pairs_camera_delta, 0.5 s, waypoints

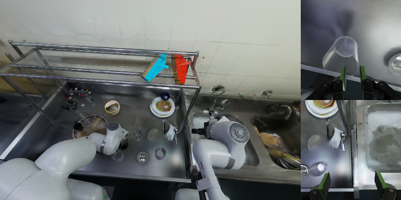R 316 197 769, 1 23 97, 100 5 -2, 87. L -236 398 974, -5 70 71, 97 -12 19, 30. Camera 1096, 2 -67 -74

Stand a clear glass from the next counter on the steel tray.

R: grip=+1 | L: position x=+12 y=+10 z=-1 rotation rx=+0.5 ry=-0.2 rz=-1.1 grip=+1
